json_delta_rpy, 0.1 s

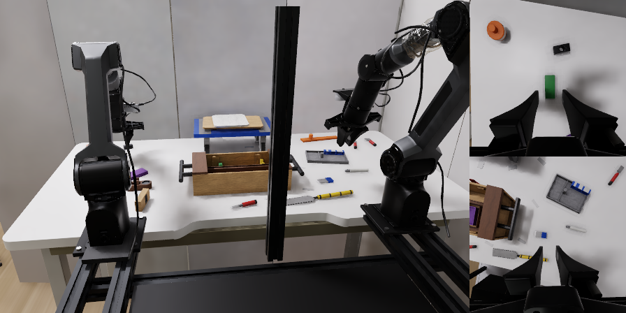R 229 -270 132, 32 8 -94, 26 -97 0, 22. L 483 382 46, 23 5 -97, 18 -98 -1, 42. Camera -617 126 475, 91 -10 -40, -11 -99 0

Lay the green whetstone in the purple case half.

{"left": {"position": {"x": 0.5, "y": 0.2, "z": -2.8}, "grip": 0.43}}
